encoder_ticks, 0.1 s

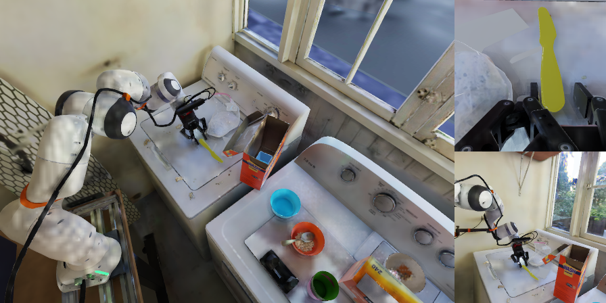R joints 46 51 3 -80 -43 95 -38, 523 334 20, 20 -74 -65, -97 -26 0, 45. Camera 350 -367 923, 24 53 -81, 91 -41 0
2568,2624,2084,1135,1564,3134,1617,45

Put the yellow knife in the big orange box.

2568,2624,2084,1135,1564,3134,1618,40
